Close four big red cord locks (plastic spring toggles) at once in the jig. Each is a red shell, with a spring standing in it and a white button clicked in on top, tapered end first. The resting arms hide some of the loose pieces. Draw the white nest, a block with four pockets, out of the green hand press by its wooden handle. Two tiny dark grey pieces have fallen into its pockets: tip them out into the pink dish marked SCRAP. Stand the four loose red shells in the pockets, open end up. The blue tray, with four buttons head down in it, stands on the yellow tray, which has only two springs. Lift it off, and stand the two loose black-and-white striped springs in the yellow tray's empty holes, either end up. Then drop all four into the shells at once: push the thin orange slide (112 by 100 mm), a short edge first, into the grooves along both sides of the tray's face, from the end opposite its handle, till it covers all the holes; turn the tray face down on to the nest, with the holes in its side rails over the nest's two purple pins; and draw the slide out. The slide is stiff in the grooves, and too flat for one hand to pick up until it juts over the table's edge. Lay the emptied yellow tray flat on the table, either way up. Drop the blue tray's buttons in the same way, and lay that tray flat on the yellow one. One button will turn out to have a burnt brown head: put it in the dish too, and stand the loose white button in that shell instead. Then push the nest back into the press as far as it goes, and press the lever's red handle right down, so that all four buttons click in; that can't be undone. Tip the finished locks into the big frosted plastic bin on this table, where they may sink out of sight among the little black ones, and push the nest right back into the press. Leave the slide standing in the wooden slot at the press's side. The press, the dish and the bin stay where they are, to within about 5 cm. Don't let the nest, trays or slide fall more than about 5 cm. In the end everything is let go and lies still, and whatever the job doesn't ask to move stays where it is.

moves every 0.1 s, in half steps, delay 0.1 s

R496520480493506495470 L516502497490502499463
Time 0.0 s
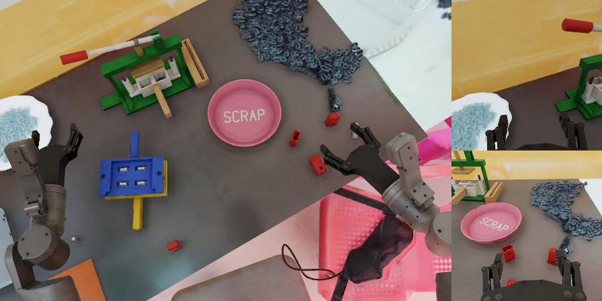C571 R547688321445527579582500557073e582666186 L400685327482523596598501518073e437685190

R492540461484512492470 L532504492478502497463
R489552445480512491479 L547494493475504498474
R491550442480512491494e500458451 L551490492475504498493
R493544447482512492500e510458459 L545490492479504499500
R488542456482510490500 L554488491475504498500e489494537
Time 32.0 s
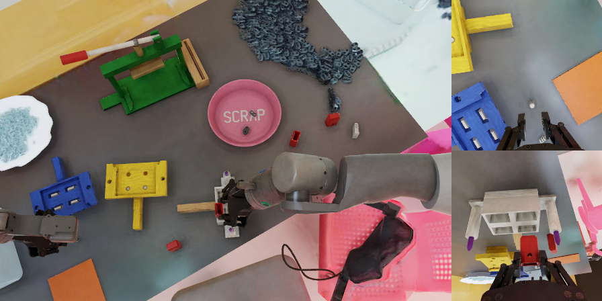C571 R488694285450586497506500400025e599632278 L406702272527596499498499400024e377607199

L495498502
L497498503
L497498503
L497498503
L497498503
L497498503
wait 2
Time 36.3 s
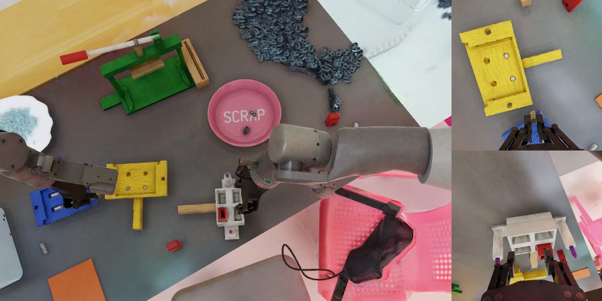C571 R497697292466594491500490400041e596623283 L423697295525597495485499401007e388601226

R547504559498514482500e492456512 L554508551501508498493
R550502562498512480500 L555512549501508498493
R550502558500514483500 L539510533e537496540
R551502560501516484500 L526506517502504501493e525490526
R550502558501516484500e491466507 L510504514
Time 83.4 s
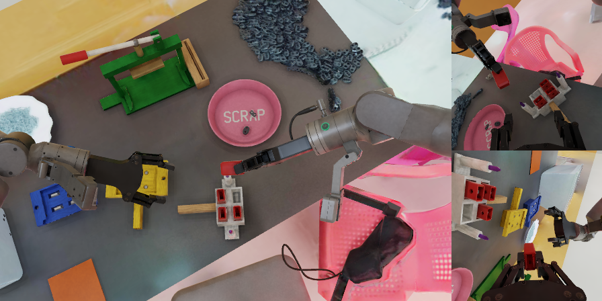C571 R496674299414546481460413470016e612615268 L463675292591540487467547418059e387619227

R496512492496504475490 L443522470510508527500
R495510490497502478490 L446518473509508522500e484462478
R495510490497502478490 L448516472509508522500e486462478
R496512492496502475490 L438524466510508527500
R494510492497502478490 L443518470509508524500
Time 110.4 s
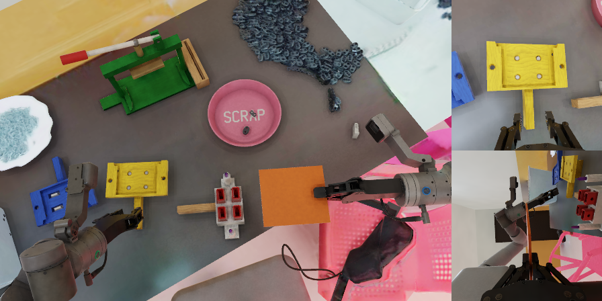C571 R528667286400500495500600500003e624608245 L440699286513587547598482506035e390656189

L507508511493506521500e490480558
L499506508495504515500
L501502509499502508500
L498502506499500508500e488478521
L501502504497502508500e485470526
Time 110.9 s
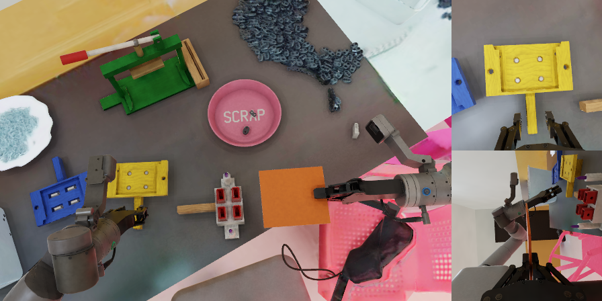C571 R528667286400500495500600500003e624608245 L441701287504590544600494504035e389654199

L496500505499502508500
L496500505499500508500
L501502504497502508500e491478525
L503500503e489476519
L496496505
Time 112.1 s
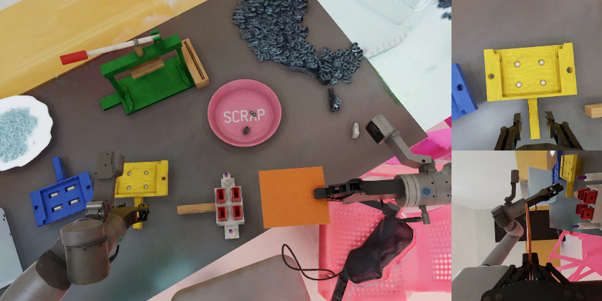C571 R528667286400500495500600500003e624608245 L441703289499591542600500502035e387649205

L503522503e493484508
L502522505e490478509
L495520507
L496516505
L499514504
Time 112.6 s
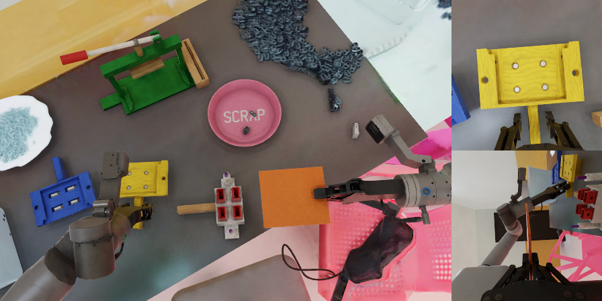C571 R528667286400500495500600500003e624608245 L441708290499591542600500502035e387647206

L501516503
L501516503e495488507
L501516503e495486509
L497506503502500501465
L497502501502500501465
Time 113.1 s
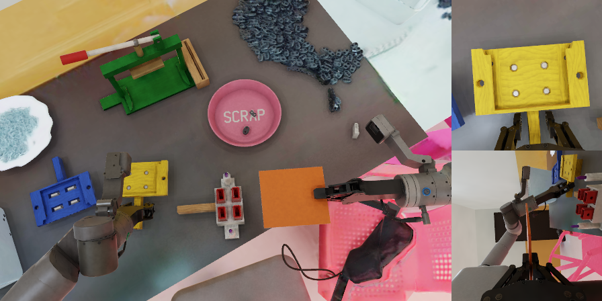C571 R528667286400500495500600500003e624608245 L441712291499591542600500502029e387646207

L500500500502500501477
L503500499500500500486
L503500499500500500486
L503500499500500500486
hold
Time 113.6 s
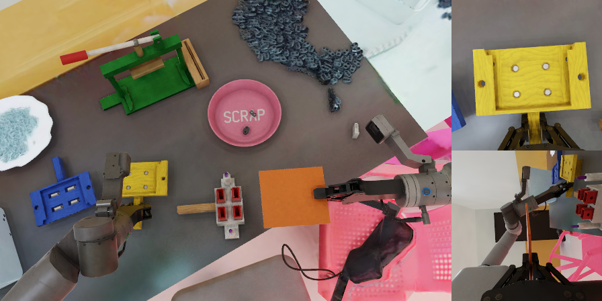C571 R528667286400500495500600500003e624608245 L441712291499591542600500503015e386646207

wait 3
R485492499 L503480499
R471482498 L503458499500504500490
R466500499 L506450506502520501490
R470524500 L508456507504534501490
R483524500 L515464501502538501490e484464499
R496510501 L517464500502538501490e485464501
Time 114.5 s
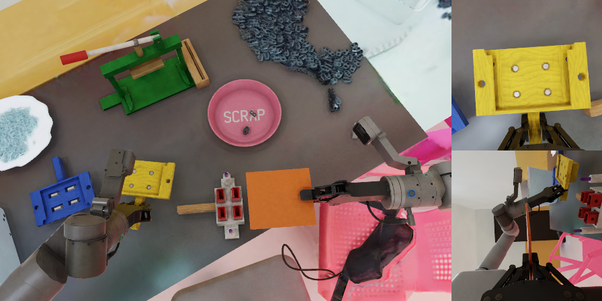C571 R522669285400499494499600500003e623610247 L444704290508591541598499482015e384642207

R501502503 L521464501502538501490
L523466500502538501490
L528468497503538499490
L531468496503538499490e493466514
L534470495502538501490e493460521
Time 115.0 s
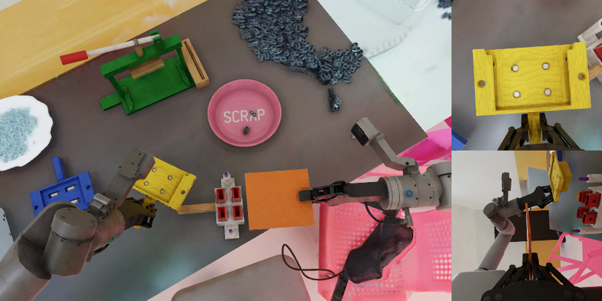C571 R522669286400500495500600500003e623610248 L452697288523591535586498449015e383636209

L531468496503538503490
L537470496502540501490
L540472495500540500490
L537472496500538500490e500438536
L537472496502538501490e502426537
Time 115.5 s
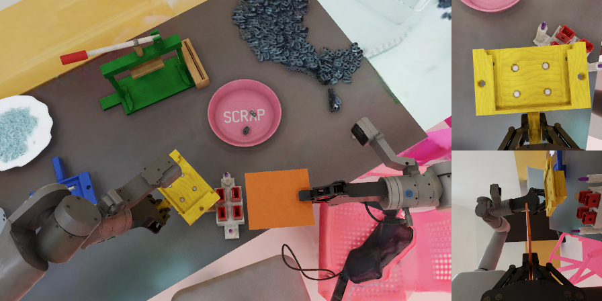C571 R522669286400500495500600500003e623610248 L462690285534590525562498422015e383627216

L532472498503538503490
L534472499501538503490
L534472499502538501490
L529476502502534501490
L516484501502522501490e514454522
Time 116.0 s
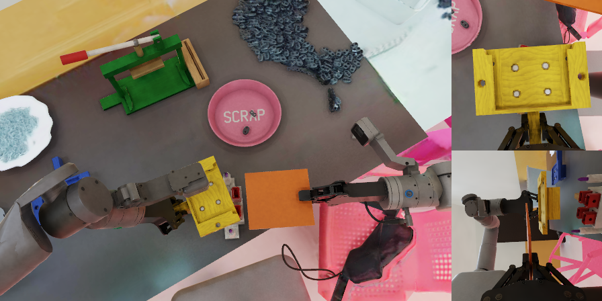C571 R522669286400500495500600500003e623610248 L472684283541590513532499405015e385614224

L513484505502518501490e512458519
L511484504501520503490
L511486504502518501490
L509488503500514500490
L507490505500510500490
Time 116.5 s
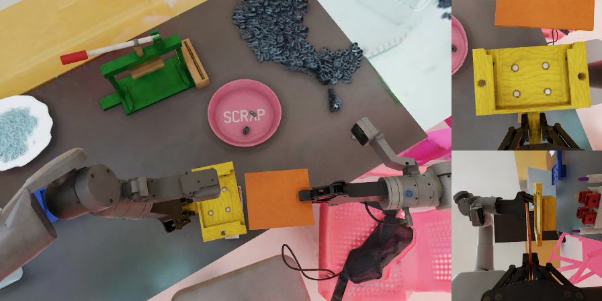C571 R522669286400500495500600500003e623610248 L475682283542590506516499401015e388607228

L507490505502512501490
L508488503502514501490
L505490504502508501490
L502492505502504501490
L503494503500506500490
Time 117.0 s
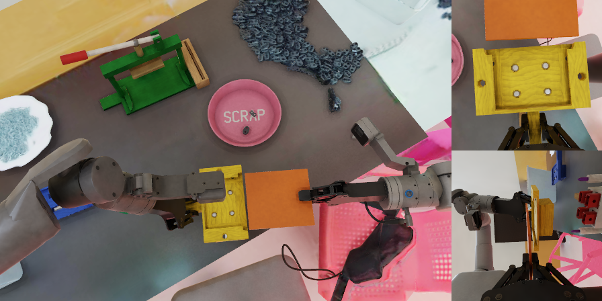C571 R522669286400500495500600500003e623610248 L477680283542591503508500400015e390605230

L503496503
L498496506
L499496504
L499496504
L499498504
L499498504
L499498504
L499498504
L499498504
L499498504
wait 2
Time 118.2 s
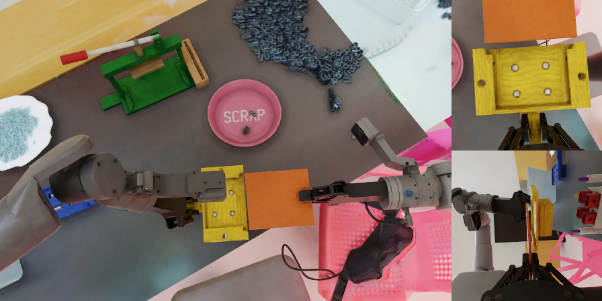C571 R522669286400500495500600500003e623611249 L477680283542591502506500400015e390604231

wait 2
R497508503
R494514506
R492516504
R494516500
R496516499
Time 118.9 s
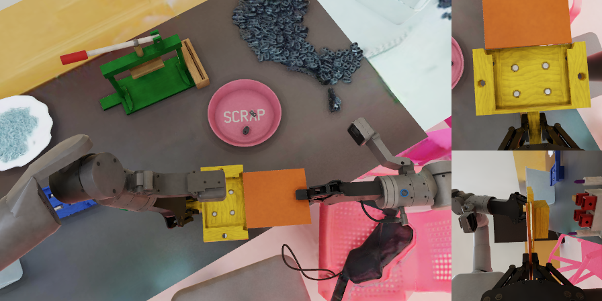C571 R520672286400500495500600500003e622612251 L477680283542591502506500400015e390604231

R498512499
R492506499
R486504497
R474500495
R466498495
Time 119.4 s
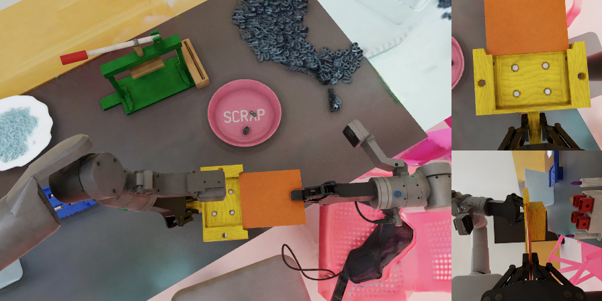C571 R518674286400500495500600500003e621614253 L477680283542591502506500400015e390604231

R457496496
R455496495
R468498495
R474498495
R475498498
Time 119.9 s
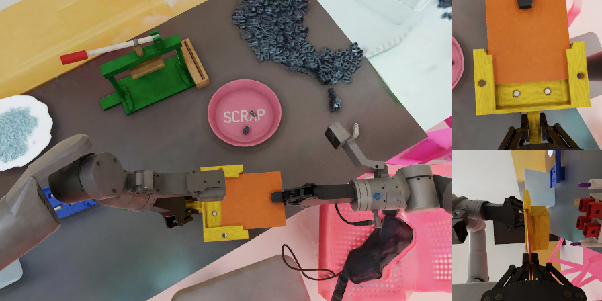C571 R509673286400500495500600499003e620616256 L477680283542591502506500400015e390604231

R478498497
R482498498
R484498499
R484498499
R484498499
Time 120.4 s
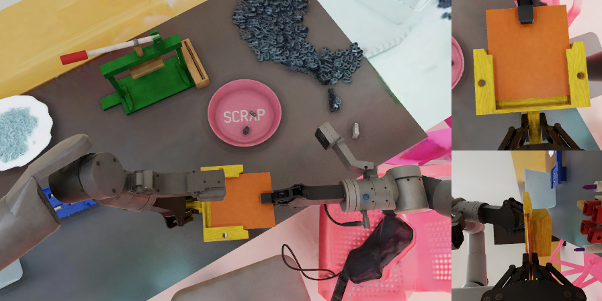C571 R505673286400500495500600499003e619617257 L477680283542591502506500400015e390604231

R484498497
R489498496
R494498498
hold
hold
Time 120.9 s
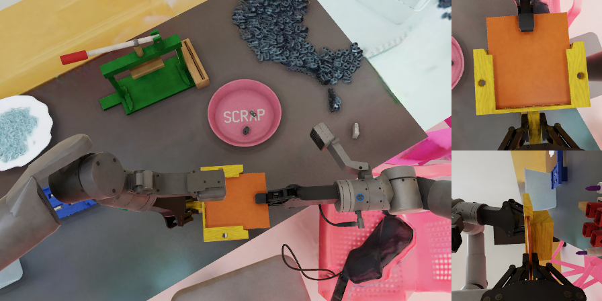C571 R503673285400500495500600500003e618618258 L477680283542591502506500400015e390604231

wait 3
L500500500500500500521
L501500498500500500521
L500500500500500500518
L497502501500498500505
L496502501
L496504501
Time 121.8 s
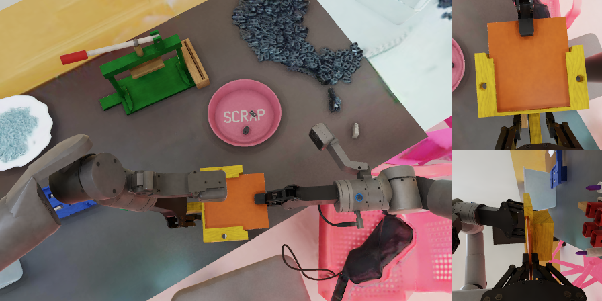C571 R503673285400500495500600500003e618618258 L478679283543590503506500400035e390604231

L496504501
L493476502499500510500
L490450503498500518500
L490430509500500523500
L488426511500500525500
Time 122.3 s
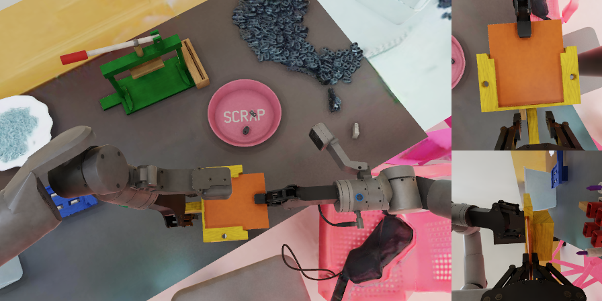C571 R503673285400500495500600500003e618618258 L477671283534594500505499400035e394597233

L490438511501500522500
R500500500517500500498 L489454513502500520500
R500500500534500501498 L489464509500500519500
R501498503556500503498 L491480507500498513500e530450498
R502500501575500503498 L493494508e517462493
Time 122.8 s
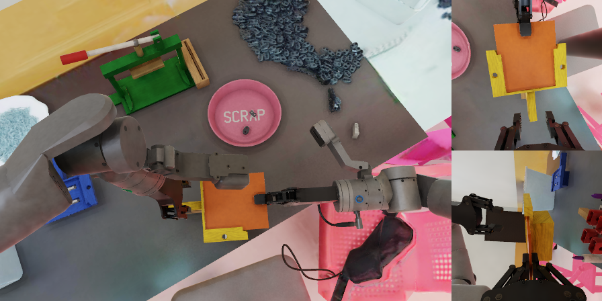C571 R502673285400500494499597524003e618618258 L476659283520598499504499400035e401584235

R500500500589502506498 L489502507
R500502500595502506498 L492502504
R500502500597500506498 L495502502
R500500500597500506498 L495502502e506482494
R501502503597502506498 L495504502e509478493
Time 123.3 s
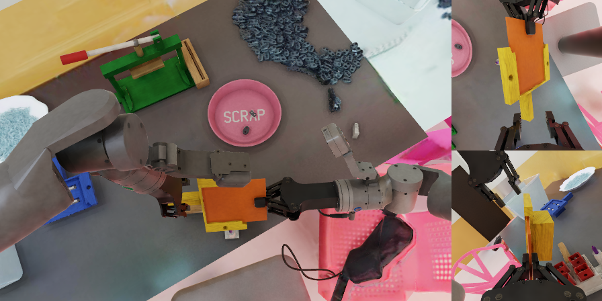C571 R502673285400500494495550586003e618618258 L476659284519598500504499400035e403580235

R501502504597502506498e503512492 L492502506
R501502504597502506498e503514492 L492502504
R502500505597502506498 L495502502
R503500503597502506498 L495502502
R502496505601502508498 L495502502e506486494
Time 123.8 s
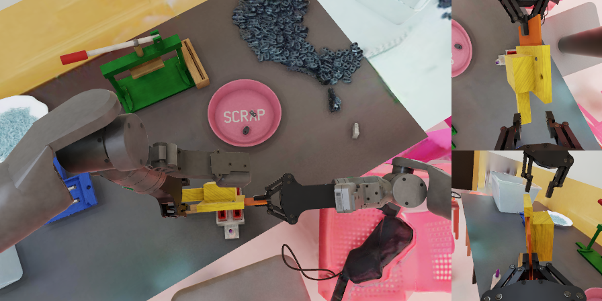C571 R502674285400502494494456590003e618620257 L475659284518598500504499400035e405577234

R503494503609500510498 L495502502e506484494
R502494501617500511498 L492502506
R502492501617498511498 L494502504
R501488496612496511498 L494502504
R502486494588496509498 L495502502
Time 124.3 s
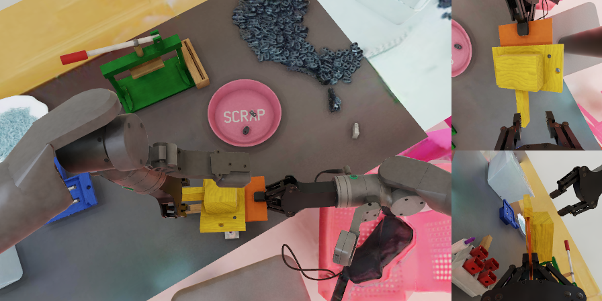C571 R502674286400502495497403525003e619621257 L475659284518598500504499400035e406576234

R501490496557500507498 L495502502
R503518503524500504498 L497526508
R506544506 L501548511e507514517
R507558511e487546506 L501560509e507520522
R507550509e489544502 L499554508
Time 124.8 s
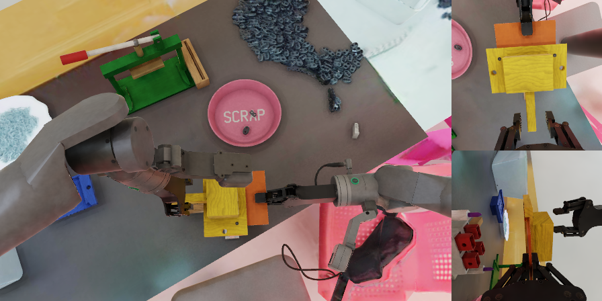C571 R503680287400501494499400499003e618624258 L476666286518598501504500400035e406578236

R506540506 L500546506499498502500
R505534504499498502498 L500536506
R505526504 L498530506
R504516501 L496520505
R502512501 L494518504
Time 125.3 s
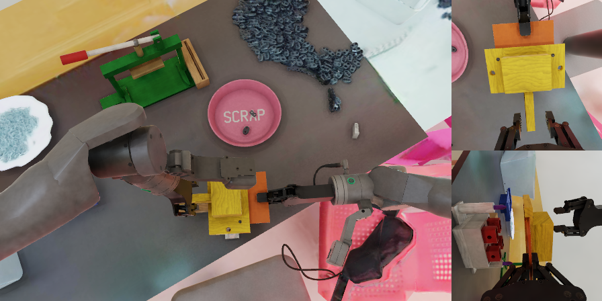C571 R504687289400500494500400499003e615630259 L477673287518598500505500400035e407581239

R502512501 L496518505
R504516499 L496520505499496502500
R504516499 L496518505
R502516501 L496518505
R503512499 L495516502
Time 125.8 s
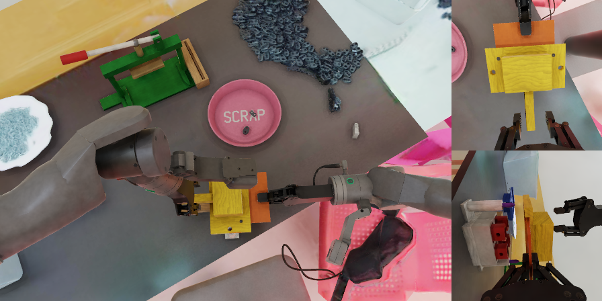C571 R504691289400500494500400499003e614633259 L478676287518598501506500400035e408583241

R503506497 L495510502
R501502496 L495506502
R501500498 L495506502
L493506502
L493504502
L493504502
L493504502
L495504502
L495504502
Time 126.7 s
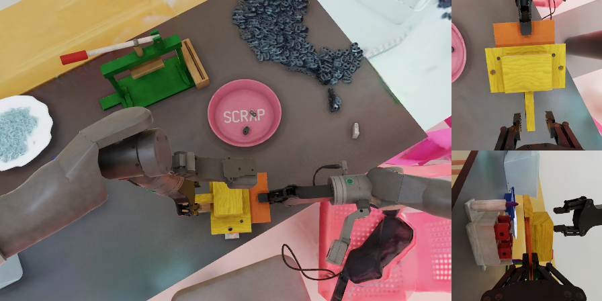C571 R505692289400500494500400499003e614634260 L478677288518598501506500400035e408584241

L496504501
L496504501
L496504501
L496502501
L496502501
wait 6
R497510501499496502498
R496520501499494502498
R495526502 L502520501503500499500
R499524504 L502540501503498499500
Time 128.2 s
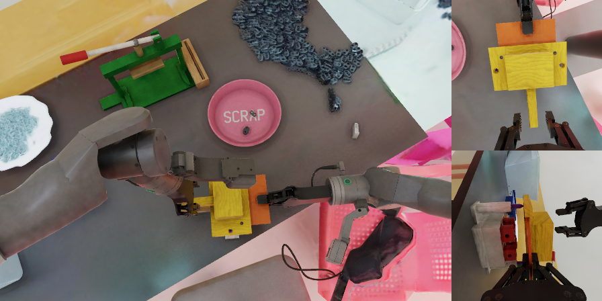C571 R504695289400499491501400500003e612636260 L477679288518598502507501400035e408585242

R499522502 L504554495
R500522500 L504552495
R500514500 L504536495
R499506502 L503528499
L504526501
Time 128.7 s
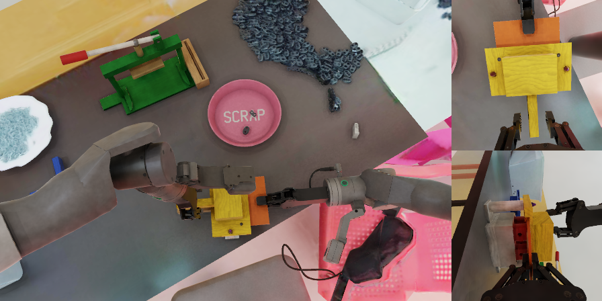C571 R504699289400499491501400500003e610639261 L477689288518598502507501400035e407591244

L504526499
L504520499
L503516499
L502510501
L502512501
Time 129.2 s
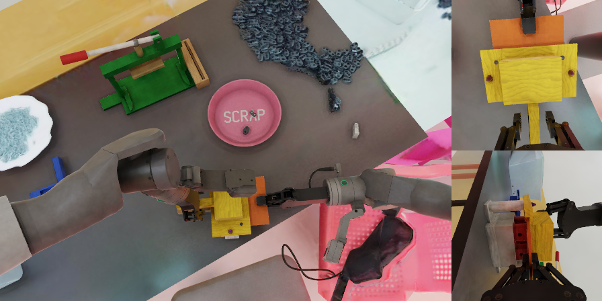C571 R504699289400499491501400500003e610639261 L478694288518598502507500400035e408594246

L502514501
L502516501
L502508501
L502504501500500500464
L502500501500500500464
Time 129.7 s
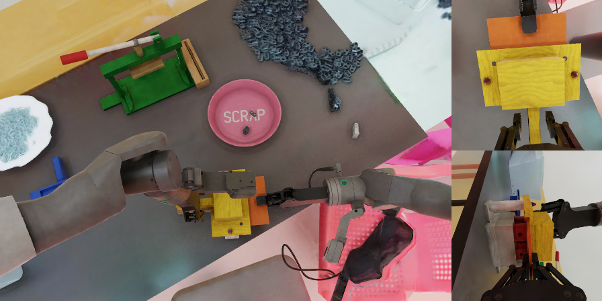C571 R504699289400499491501400500003e610639261 L478696288518598502507500400024e408595246

L502500501500500500476
L502500501500500500486
L502500501500500500486
L502500501500500500486
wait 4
R521500501
R542500502
R558502503
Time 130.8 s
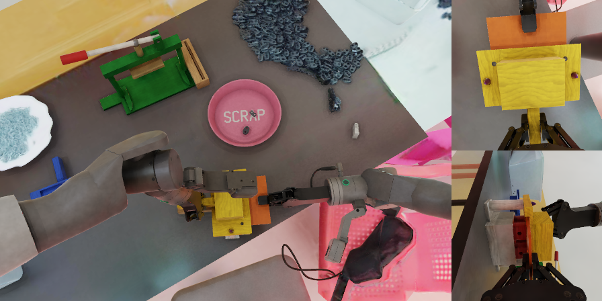C571 R508699290400499491501400499003e611638261 L478696288518598502507500400015e408595246

R558502503
R538502500
R532502500
R534500499
R535500502
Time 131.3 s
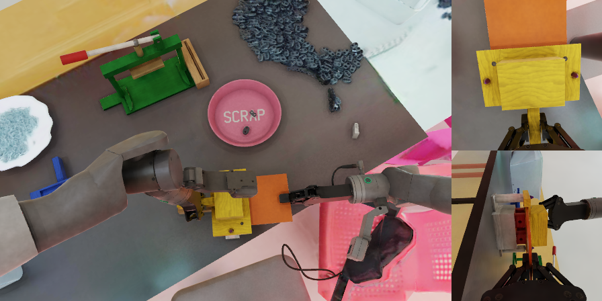C571 R518699290400499491501400499003e613636259 L478696288518598502507500400015e408595246

R527500501
R522502499e504504489
R520502498e504506489
R518502498
R518502498
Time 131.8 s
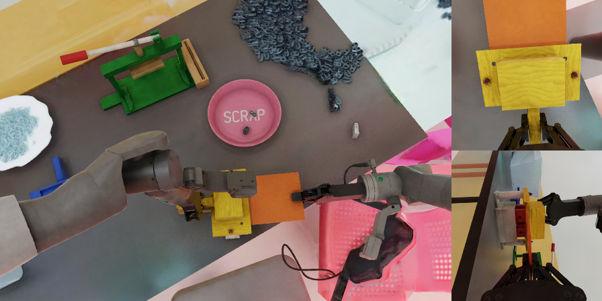C571 R522699291400499491501400499003e614635258 L478696288518598502507500400015e408595246

R518502498
R515504499
R510504497
R506504496
R504504495
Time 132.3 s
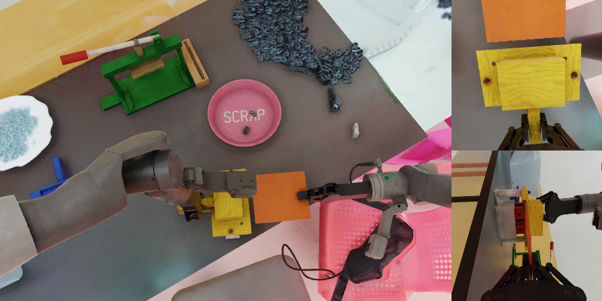C571 R525698291400499491501400499003e615634257 L478696288518598502507500400015e408595246

R504504495
R504504495
R504504495
R504504495
R502504494
R501504496
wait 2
R506496500 L500474500
R511490499 L500446500
R501470504 L482446492508512494490
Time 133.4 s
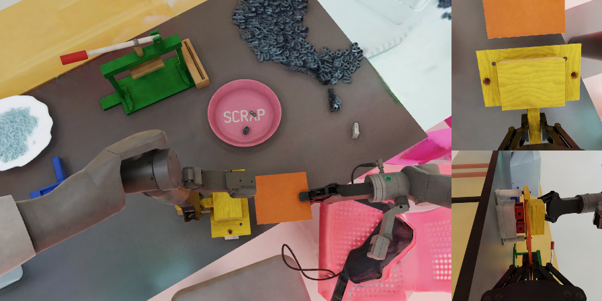C571 R527698291400499491501400500003e615633257 L477692287517598501508499400015e406593244

R485452506 L460464482515522488490
R476434513 L445488470511524491490
R475428512 L445500470508524494490
R473428512502502501498 L448504472508522496490
R473430512 L445508475505522498490
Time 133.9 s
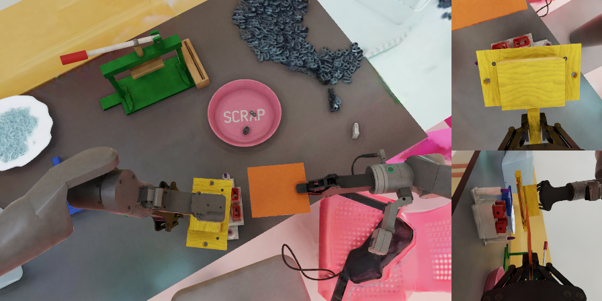C571 R522684293400500492500400500003e618625256 L466689282525597506487510401015e395589232

R473428512 L444512472504524499490
R475428512 L443514474504524501490e463516453
R478442509 L441516473501524503490e464522456
R483456507500502500498 L441520473499526502490
R488464504 L445522475497524501490
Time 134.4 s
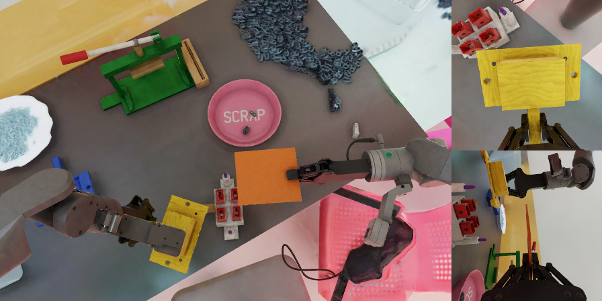C571 R517670296400500493500400501003e620619254 L451693275525597502463512408015e387592221

R493478502490500499498 L442522478496522505490
R496490501477500498498 L436524482497522508490e478530471
R498496499475500500498 L438524483498522506490e476536471
R498498499463498498498 L445526483496520505490
R499500502451498496498 L444526485494520506490
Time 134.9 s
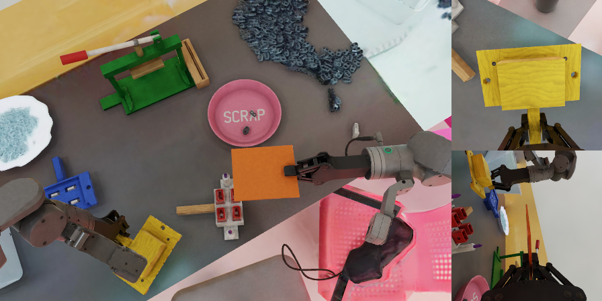C571 R516667296400500493499403522003e621617253 L436699270519598495444507418015e382597214

R499498502453500496498 L446524485494518506490
R500500500471500498498 L462516493496512505490e491522490
R501500498465500498498 L476520496497508503490e491526495
R499498502453500496498 L485524499498506499490
R499500497456498498498 L486524497499506502490
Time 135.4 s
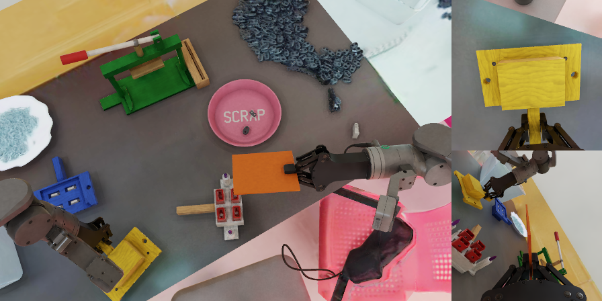C571 R516667296400500494496419559003e620618254 L426705268514598489434501425015e381600213

R498498499466498499498 L488518498
R498500499473500497498 L491514497497504501490
R500498500485500499498 L494508500
R501498498473500499498 L497510501e498514499
R500498500456500498498 L500514500e496518499
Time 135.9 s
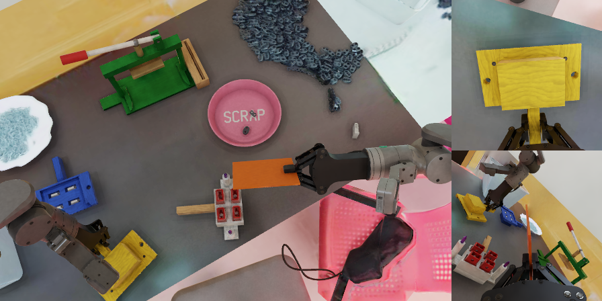C571 R516667296400500494495435576003e620618254 L424708267512599488432500426015e381602214

R499500497451498496498 L502514501
R499498497453498496498 L501514503
R499498497430498495498 L501508504
R499498497409498494498 L501502503
R498498493401498493498e503504491 L502500501500500500522
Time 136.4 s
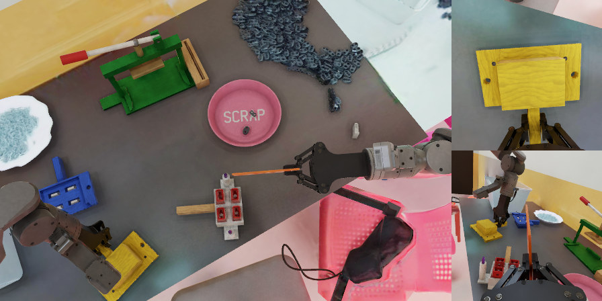C571 R516668297400500494494485599003e620617254 L424711267513598488432500426015e381604214

R498498495401498493498e504502489 L502500501500500500522
R500500494400500495498 L502500501500500500518
R500500494400500495498
R499498496401498493498
R499496497401498493498
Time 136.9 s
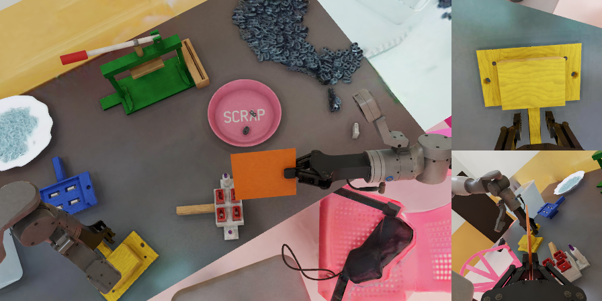C571 R516668296400500494496570571003e621617253 L424711267512599488432500426035e381604215

R498494499408500496498
R499496497417500495498
R499498497438498495498
R501496498456498498498
R499496502477500500498
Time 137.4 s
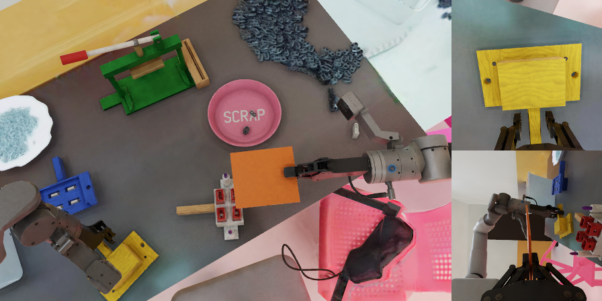C571 R516668296400501493500600506003e621616253 L424711267512599488432500426035e381604215

R499498502494500500498
hold
hold
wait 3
L499476502
L497454503
